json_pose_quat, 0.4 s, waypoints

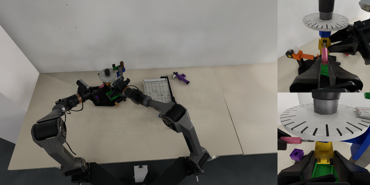R 462 131 148, 67 65 -36, 70 -71 1, 38. L 420 209 167, 64 -67 -38, -72 -70 2, 12. Camera -130 5 992, 53 -3 -85, -6 -100 0
{"right": {"position": [0.462, 0.131, 0.148], "rotation": [0.210, -0.763, -0.315, -0.523], "gripper": 0.038}, "left": {"position": [0.420, 0.209, 0.167], "rotation": [0.225, 0.766, -0.319, 0.510], "gripper": 0.012}}

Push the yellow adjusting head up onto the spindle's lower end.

{"right": {"position": [0.463, 0.131, 0.152], "rotation": [0.211, -0.762, -0.313, -0.526], "gripper": 0.000}, "left": {"position": [0.422, 0.203, 0.163], "rotation": [0.228, 0.764, -0.312, 0.517], "gripper": 0.000}}
